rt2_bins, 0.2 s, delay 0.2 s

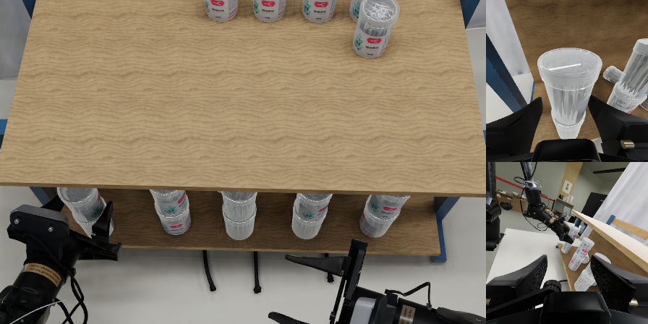R 205 -47 244, 39 91 -14, 87 -32 37, 67. L 373 242 145, 90 -25 -36, -26 -96 1, 68. Camera 5 20 989, 45 -2 -89, -5 -100 0

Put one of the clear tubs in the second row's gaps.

0 128 128 128 128 128 128 82 128 128 128 127 127 129 188
